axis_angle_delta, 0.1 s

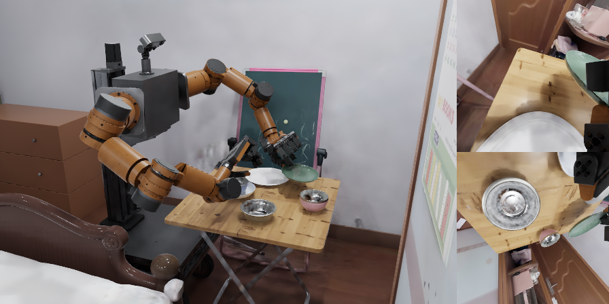R 476 -80 179, 57 37 -73, -50 -55 -67, 41, tips -95 -77 146, -98 -118 152, -74 -135 148, -37 -91 43, -19 -109 35. L 599 168 108, 46 -22 -86, 65 -57 50, 0, tips -100 86 136, -86 94 125, -43 76 98, -37 90 44, -18 109 36. Camera 938 -1678 862, -32 88 -34, 94 34 0

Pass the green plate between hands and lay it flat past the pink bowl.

right gripper: 4.0; thumb: -0.1 0.0 0.0; index: -0.1 -0.1 0.0; middle: -0.1 -0.1 0.0; ring: 0.0 0.0 0.0; little: 0.0 0.0 0.0
left position: -2.6 -3.9 0.8; rotation: -0.22 -0.23 -0.95 6.3; thumb: 0.0 0.0 0.0; index: 0.0 0.0 0.1; middle: 0.0 0.0 0.0; ring: 0.0 0.0 0.0; little: 0.0 0.0 0.0
